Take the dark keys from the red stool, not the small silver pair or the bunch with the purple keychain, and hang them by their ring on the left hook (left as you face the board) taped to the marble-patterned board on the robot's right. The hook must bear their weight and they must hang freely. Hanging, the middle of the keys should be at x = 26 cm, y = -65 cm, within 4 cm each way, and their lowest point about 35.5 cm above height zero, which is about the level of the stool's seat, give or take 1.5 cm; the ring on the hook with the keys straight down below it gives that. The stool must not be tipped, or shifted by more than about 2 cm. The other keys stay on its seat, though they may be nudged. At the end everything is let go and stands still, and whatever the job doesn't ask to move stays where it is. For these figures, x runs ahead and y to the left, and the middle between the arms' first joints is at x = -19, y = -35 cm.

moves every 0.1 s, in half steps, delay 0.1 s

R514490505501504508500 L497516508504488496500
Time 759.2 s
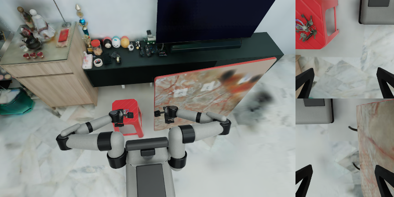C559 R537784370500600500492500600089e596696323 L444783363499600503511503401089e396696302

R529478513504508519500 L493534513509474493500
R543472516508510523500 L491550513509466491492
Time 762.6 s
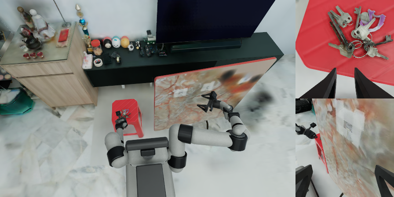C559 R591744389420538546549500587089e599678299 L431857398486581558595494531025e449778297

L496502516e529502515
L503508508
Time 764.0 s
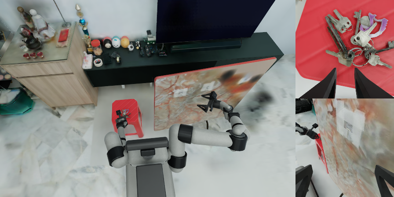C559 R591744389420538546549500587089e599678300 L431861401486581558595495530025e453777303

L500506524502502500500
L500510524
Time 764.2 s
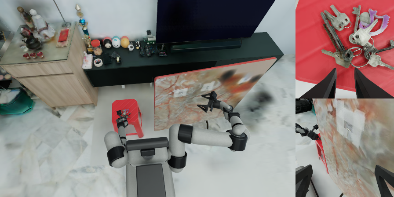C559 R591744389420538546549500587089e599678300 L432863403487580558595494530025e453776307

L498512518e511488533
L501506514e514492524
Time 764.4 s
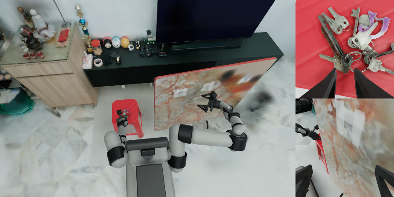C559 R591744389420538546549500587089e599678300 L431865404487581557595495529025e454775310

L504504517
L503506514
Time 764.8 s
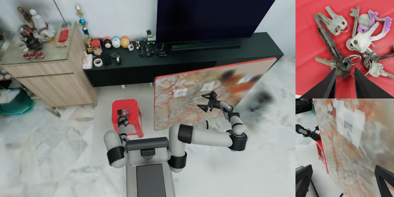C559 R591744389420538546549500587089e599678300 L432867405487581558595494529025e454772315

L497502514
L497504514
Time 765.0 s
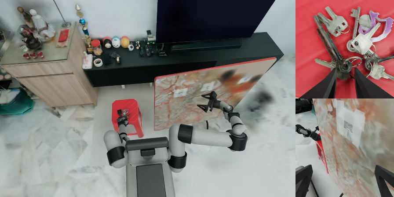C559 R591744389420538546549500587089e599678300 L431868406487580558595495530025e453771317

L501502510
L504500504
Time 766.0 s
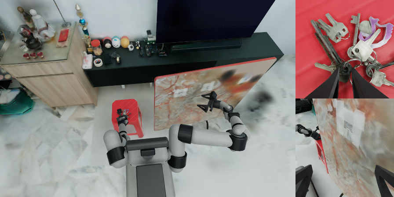C559 R591744389420538546549500587089e599678300 L431867408486580559595494530017e453770320

L500504498500500500506
hold
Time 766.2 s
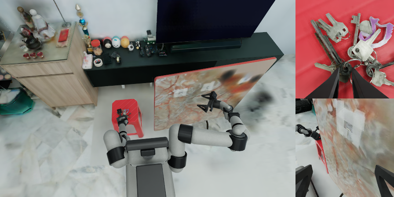C559 R591744389420538546549500587089e599678300 L431867408486580559595495529017e453770320

hold
hold
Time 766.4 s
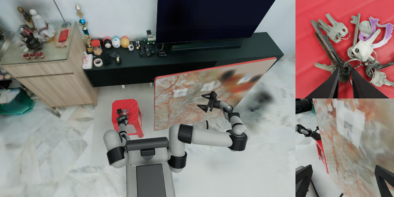C559 R591744389420538546549500587089e599678300 L431867408486580559595495529017e453770319

L504500482500506498500
L507500467500512498500
L507506450498514500500
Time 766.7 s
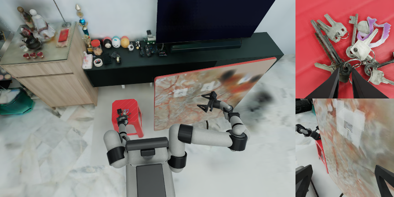C559 R591744389420538546549500587089e599678300 L432866407490579561597493525017e453773314

L506508444496514502500
L507502452500514502500
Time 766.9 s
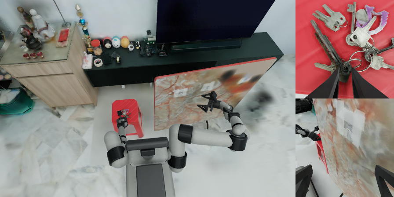C559 R591744389420538546549500587089e599678300 L432867401492580560598494521018e453776307

L508502457500514500500
L505502472498508500500
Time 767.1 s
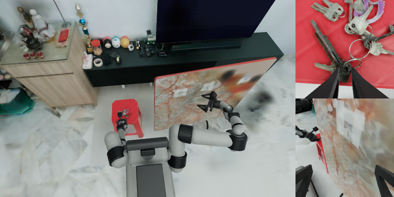C559 R591744389420538546549500587089e599678300 L433867397495580560599494516018e452778301

L501500490
L504498500500502500514
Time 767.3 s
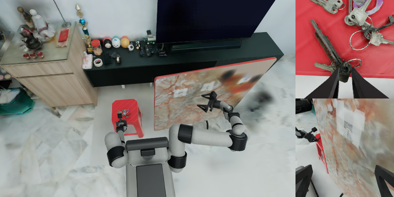C559 R591744389420538546549500587089e599678300 L433868396495580560599495515018e451778299

L504498500500502500507
hold
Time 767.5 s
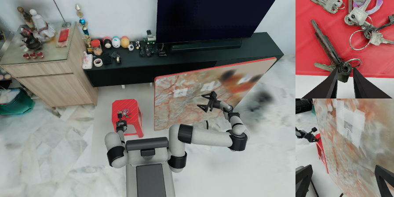C559 R591744389420538546549500587089e599678300 L433868395496580560599495514027e451778299

hold
hold
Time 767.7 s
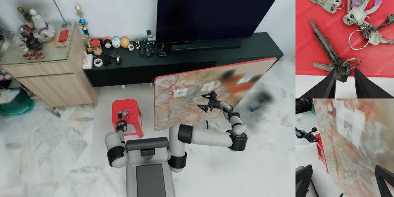C559 R591744389420538546549500587089e599678300 L433867396496580560599494514025e451778299

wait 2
L501486494
L499472490
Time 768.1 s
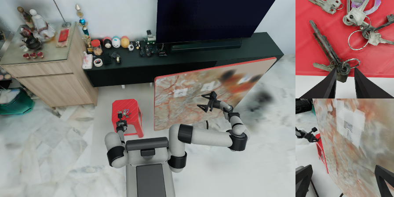C559 R591744389420538546549500587089e599678300 L434866395496580560599494514025e451778298

L495474491498488498500
L493482493494478497500
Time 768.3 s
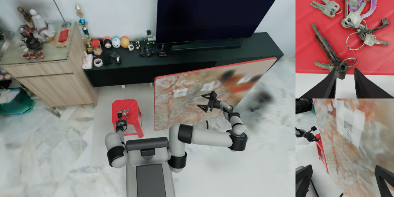C559 R591744389420538546549500587089e599678300 L433863394495580559599494516025e452779296

L496488502492472495500
L491486511494468495500
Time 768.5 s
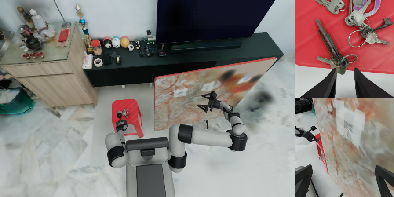C559 R591744389420538546549500587089e599678300 L433863393491582556597493525025e455779296

L491488513495466493500
L492486517495466493500
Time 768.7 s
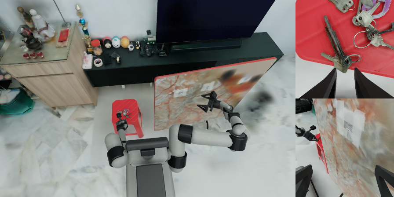C559 R591744389420538546549500587089e599678300 L432862394487584553593492537025e458779299

L492488517494470495500e551486547
L497490514494474495500e553484548
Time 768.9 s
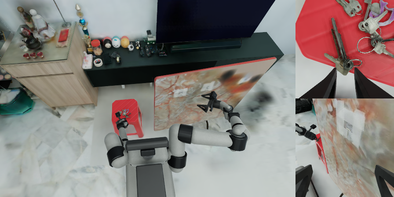C559 R591744389420538546549500587089e599678300 L431861395482585549588492547025e463778303

L503492510496484496500
L505496509
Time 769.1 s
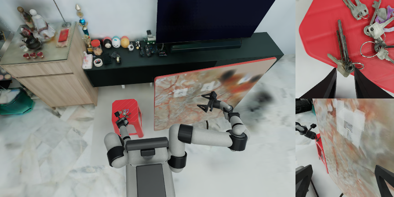C559 R591744389420538546549500587089e599678300 L432860396481586547585490552025e466777306

L496498502
L492502497
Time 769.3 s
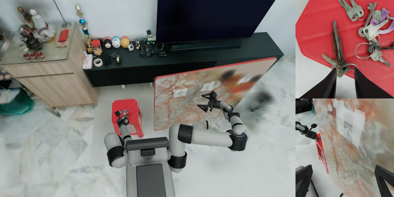C559 R591744389420538546549500587089e599678300 L432860396481586547585490552025e467777306

L494500499
L494500499
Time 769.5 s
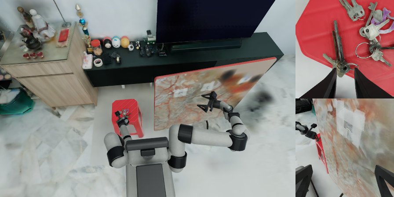C559 R591744389420538546549500587089e599678300 L432860396481586547584490553025e467777306

L496498502
hold
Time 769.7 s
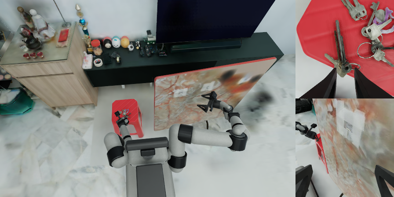C559 R591744389420538546549500587089e599678300 L431860396481586546584490553025e467776307

hold
hold
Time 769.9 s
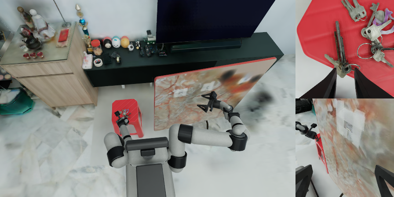C559 R591744389420538546549500587089e599678300 L431860396480586546584491553025e466776307

hold
L483510512503496492500
L471518523503490486500
L477506530507492489500
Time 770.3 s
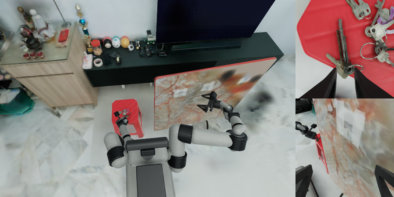C559 R591744389420538546549500587089e599678300 L429863396483588544581487557025e465775310

L484500535509498495500
L487512527506498497500e490478541
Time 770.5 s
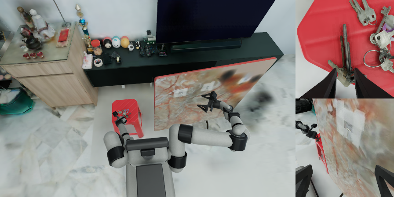C559 R591744389420538546549500587089e599678300 L428863400484587547581484557025e463773315

L484516514e488476541
L496504516
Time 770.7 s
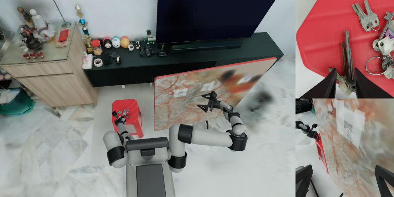C559 R591744389420538546549500587089e599678300 L424866399483588545579485559025e462771318

L504502521
L501508514
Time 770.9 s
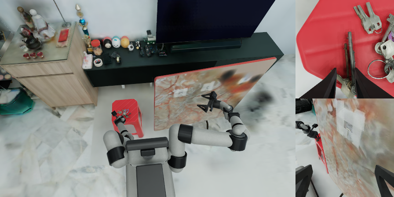C559 R591744389420538546549500587089e599678300 L426866401485587546580483558025e461770320

L497508510
L487504509
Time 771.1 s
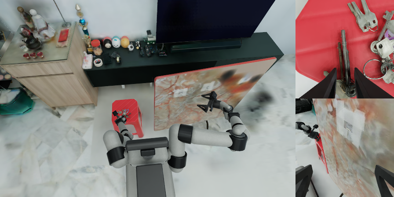C559 R591744389420538546549500587089e599678300 L427868402485587546580484557025e459769322

L491504509
L493504509
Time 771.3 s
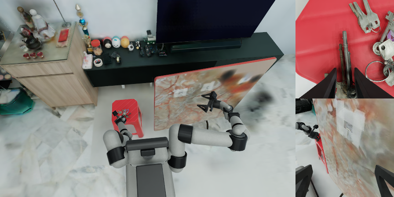C559 R591744389420538546549500587089e599678300 L426869402485587546580483557025e458767324

L493506507
L494506501
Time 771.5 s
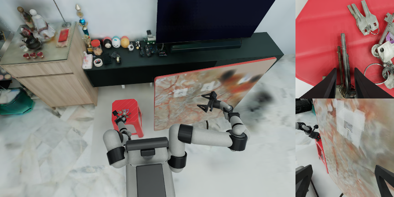C559 R591744389420538546549500587089e599678300 L426868404485587547580483557025e457766326

L500500500500500500500
L500500500
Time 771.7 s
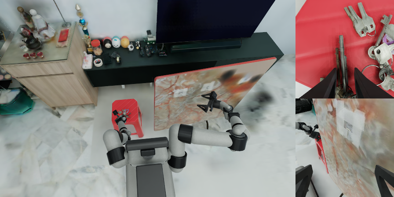C559 R591744389420538546549500587089e599678300 L427868404485587547580483557024e456765326

hold
L505508494
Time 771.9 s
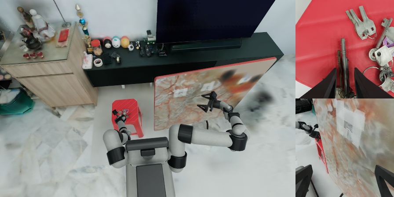C559 R591744389420538546549500587089e599678300 L428869404485587546581483557024e456765327

L496500502504498500495
L494500501506496501495
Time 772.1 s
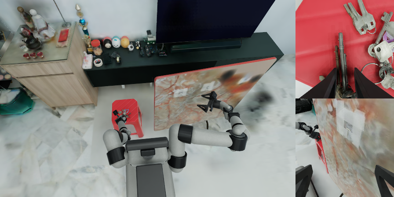C559 R591744389420538546549500587089e599678300 L427868404485587546580483557022e456765327

L494498501504498500490
L496500498502498498490
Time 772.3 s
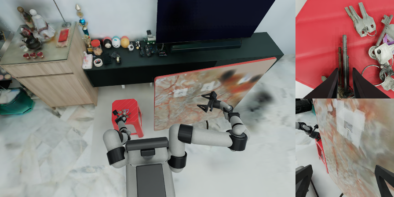C559 R591744389420538546549500587089e599678300 L426868404484587547580483558016e456765326

L502502498502500498492
L504502498502500498493
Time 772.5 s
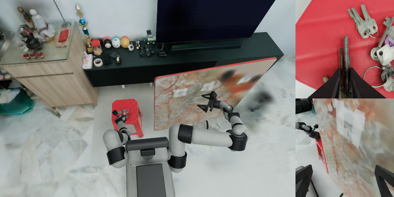C559 R591744389420538546549500587089e599678300 L426868404484586548580483558014e456765326

L504502500500500498495
L504502500500500500495
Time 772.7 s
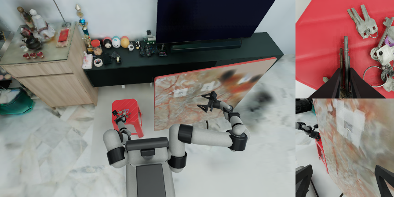C559 R591744389420538546549500587089e599678300 L426868404484586548580482558014e456765326

L502502498500500500505
hold
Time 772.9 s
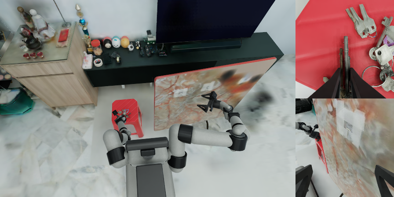C559 R591744389420538546549500587089e599678300 L426868404485586548580482558014e456765326

hold
hold
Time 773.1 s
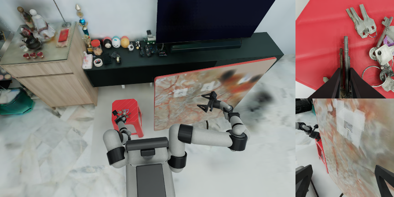C559 R591744389420538546549500587089e599678300 L426868404484586548580482558014e457766326

hold
L494482499
L492462501500502502500
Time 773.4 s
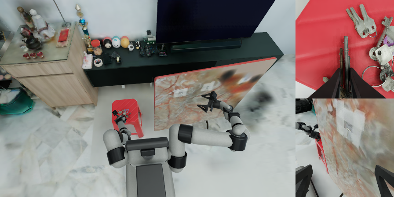C559 R591744389420538546549500587089e599678300 L426867404484586548579482558014e458767324

L494464503501516510500
L505474509500528516500
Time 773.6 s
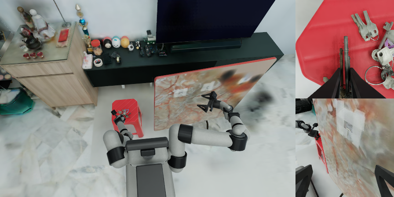C559 R591744389420538546549500587089e599678300 L424863405483585549582484555014e461770320

L500482502498530520500
L486482497498528522500
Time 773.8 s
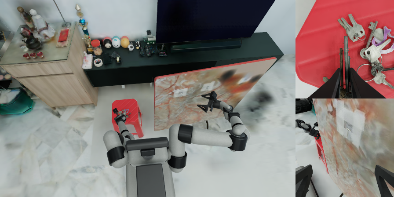C559 R591744389420538546549500587089e599678300 L426861405484585551589490545014e462772317

L486480501500530522500
L490480503500532520500
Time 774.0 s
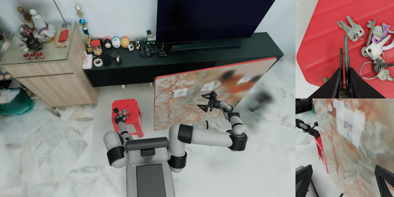C559 R591744389420538546549500587089e599678300 L425859405483583553593497536014e460774313

L490482501498532522500
L486480501498530524500
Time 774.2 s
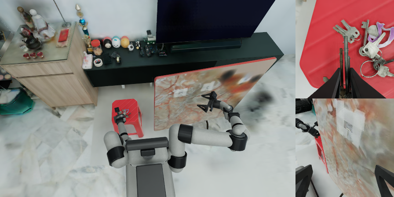C559 R591744389420538546549500587089e599678300 L425858405483582554597504525014e458775310

L490478503500530522500
L489478505500532522500
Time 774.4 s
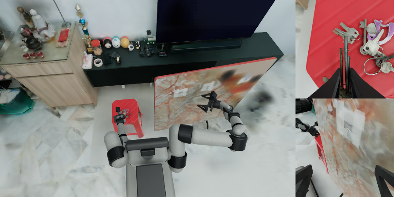C559 R591744389420538546549500587089e599678300 L425856406483581556598511514014e455776307

L487478505500532522500
L487478505500530522500
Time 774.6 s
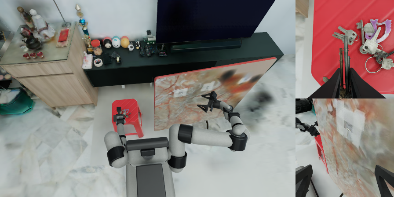C559 R591744389420538546549500587089e599678300 L424854406484580557598518503014e452777305

L489476507502530522500
L491476509502532522500
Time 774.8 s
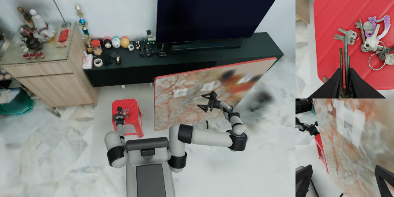C559 R591744389420538546549500587089e599678300 L424853406484579559597525493014e449777302

L491474509502532522500
L489474509502532522500
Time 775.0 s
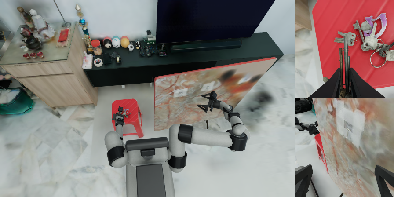C559 R591744389420538546549500587089e599678300 L423851406485578560593532482014e445776300

L493474511502530522500
L493476509502528520500
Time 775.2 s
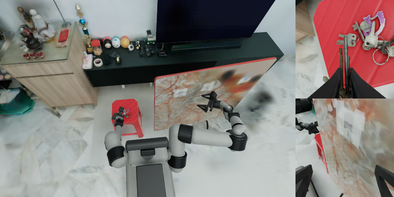C559 R591744389420538546549500587089e599678300 L423850406485577562588539473014e441776299

L495480510503518512500
L493484509504506504500
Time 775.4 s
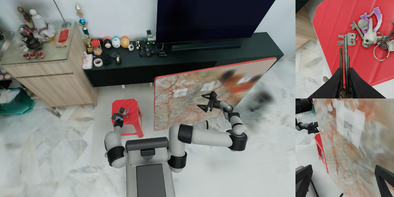C559 R591744389420538546549500587089e599678300 L422849406486577563584542467014e439775298

L499490510
L501488512
